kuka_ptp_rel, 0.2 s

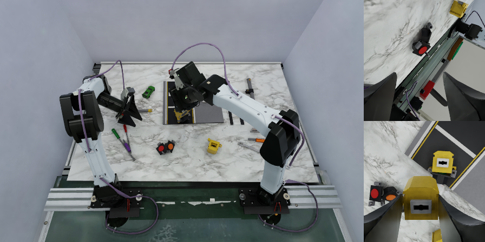R joints 44 110 102 -45 -2 8, 339 36 172, 41 43 -81, 62 -78 -10, 44. L joints 10 125 93 -85 51 24, 314 238 97, -14 -81 -58, 7 -59 81, 62. Camera -108 40 840, 49 -1 -87, -1 -100 0

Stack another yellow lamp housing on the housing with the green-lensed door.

R: PTP_REL {A1 -0.85, A2 9.15, A3 10.41, A4 -1.54, A5 1.63, A6 -0.53}
R: GRIP(0.0)
L: GRIP(63.4)
